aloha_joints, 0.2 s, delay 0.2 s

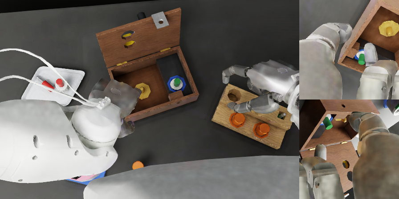R joints 96 -57 -42 97 -76 -26 0, 407 -174 134, -1 50 -87, -100 -1 0, 48, tips -52 -69 199, -49 -124 198, -22 -77 97, -3 -81 92, 17 -86 82. L joints 117 -26 -55 111 -70 -14 -39, 374 63 152, -9 -3 -100, 99 -14 -8, 25, tips -43 84 194, -41 116 194, -17 81 98, 1 83 91, 21 85 83. Camera 196 38 899, 27 -3 -96, -10 -99 0
[2.039, -0.452, -0.953, 1.936, -1.222, -0.248, -0.680, 0.26, -0.043, 0.084, 0.194, -0.041, 0.116, 0.194, -0.017, 0.081, 0.098, 0.001, 0.083, 0.091, 0.021, 0.085, 0.083, 1.670, -1.001, -0.729, 1.687, -1.332, -0.455, 0.004, 0.50, -0.052, -0.069, 0.199, -0.049, -0.124, 0.198, -0.022, -0.077, 0.097, -0.003, -0.081, 0.092, 0.017, -0.086, 0.082]

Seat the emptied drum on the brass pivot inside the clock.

[2.328, -0.139, -1.364, 2.168, -0.636, -0.666, -0.691, 0.33, -0.043, 0.083, 0.194, -0.042, 0.119, 0.195, -0.018, 0.081, 0.098, 0.001, 0.083, 0.091, 0.021, 0.085, 0.083, 1.670, -1.001, -0.729, 1.687, -1.332, -0.454, 0.004, 0.52, -0.052, -0.069, 0.199, -0.049, -0.124, 0.198, -0.022, -0.077, 0.097, -0.003, -0.081, 0.091, 0.017, -0.086, 0.082]
